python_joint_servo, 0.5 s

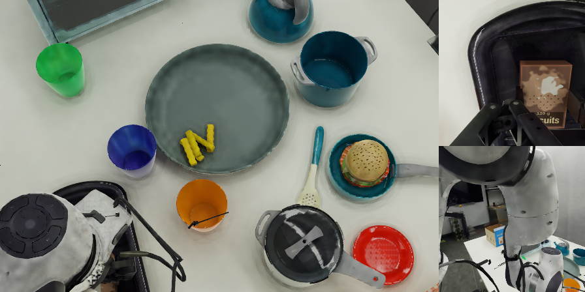R joints -32 23 15 -150 -36 170 -49, 400 -66 29, 0 1 -100, -92 39 0, 51. Camera 485 -282 918, 20 32 -93, 85 -53 0
arm.servo_j([-0.550, 0.395, 0.253, -2.611, -0.629, 2.969, -0.853])
arm.gripper.move(0.051)

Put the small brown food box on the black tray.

arm.servo_j([-0.551, 0.383, 0.253, -2.624, -0.629, 2.973, -0.853])
arm.gripper.move(0.068)
